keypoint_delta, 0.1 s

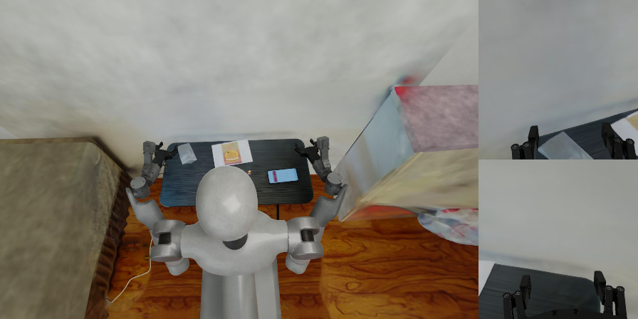R 290 1001 609, -27 28 92, 96 0 29, 70. L -356 1002 603, 24 26 94, 97 -3 -24, 70. Camera 1228, -2 88 47, 100 2 0

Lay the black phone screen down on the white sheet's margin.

R500500500
